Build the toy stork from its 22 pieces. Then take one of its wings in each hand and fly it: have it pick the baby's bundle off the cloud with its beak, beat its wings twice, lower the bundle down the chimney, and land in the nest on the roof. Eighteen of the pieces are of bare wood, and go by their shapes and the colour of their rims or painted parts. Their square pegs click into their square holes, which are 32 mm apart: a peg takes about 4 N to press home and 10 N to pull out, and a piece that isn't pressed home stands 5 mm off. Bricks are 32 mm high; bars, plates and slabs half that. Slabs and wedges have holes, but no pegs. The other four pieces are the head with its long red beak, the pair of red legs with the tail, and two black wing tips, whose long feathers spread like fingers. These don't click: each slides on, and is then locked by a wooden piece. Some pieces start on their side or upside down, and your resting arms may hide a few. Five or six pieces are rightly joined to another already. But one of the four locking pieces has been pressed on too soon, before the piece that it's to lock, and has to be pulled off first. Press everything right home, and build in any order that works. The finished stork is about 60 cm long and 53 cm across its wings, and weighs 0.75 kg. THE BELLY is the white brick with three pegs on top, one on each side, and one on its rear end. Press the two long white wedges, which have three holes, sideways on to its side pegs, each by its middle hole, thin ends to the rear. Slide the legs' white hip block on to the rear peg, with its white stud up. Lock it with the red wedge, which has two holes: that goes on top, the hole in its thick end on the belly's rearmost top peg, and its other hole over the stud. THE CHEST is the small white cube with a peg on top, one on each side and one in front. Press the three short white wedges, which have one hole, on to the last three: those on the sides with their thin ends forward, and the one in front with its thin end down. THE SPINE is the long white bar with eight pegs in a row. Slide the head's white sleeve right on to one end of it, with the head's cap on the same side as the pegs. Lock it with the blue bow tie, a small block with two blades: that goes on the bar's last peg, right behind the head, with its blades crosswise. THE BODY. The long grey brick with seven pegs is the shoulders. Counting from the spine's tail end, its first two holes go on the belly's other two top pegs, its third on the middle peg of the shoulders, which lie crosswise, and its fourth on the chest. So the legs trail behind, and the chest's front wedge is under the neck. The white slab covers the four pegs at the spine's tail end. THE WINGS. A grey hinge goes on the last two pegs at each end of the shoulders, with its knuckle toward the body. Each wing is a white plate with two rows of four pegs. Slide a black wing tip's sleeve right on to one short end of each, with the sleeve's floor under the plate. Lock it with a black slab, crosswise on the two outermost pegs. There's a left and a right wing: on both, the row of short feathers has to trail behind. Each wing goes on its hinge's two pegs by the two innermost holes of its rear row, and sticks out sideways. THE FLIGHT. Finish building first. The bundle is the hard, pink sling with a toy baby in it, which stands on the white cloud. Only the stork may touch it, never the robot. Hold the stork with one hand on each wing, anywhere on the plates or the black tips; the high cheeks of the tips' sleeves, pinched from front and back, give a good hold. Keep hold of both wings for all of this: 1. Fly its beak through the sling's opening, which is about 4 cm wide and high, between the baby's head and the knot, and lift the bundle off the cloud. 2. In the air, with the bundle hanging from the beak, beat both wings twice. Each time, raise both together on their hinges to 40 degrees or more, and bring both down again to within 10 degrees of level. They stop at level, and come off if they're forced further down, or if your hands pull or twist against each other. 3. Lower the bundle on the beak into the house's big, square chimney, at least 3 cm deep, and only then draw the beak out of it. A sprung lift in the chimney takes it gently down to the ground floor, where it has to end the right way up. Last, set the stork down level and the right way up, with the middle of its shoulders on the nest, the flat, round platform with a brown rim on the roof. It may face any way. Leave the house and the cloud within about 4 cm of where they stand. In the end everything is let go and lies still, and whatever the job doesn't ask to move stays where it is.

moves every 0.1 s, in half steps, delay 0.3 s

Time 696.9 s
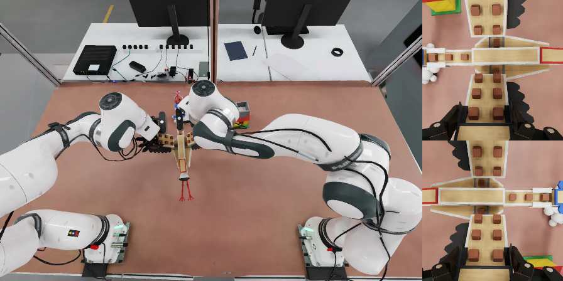C564 R480694357485599507486491599071e589608285 L438694352516598514512512401071e376589243

R488496518 L516496522
R490496514 L514498516
R490494506 L512498510
R492494500 L510496504
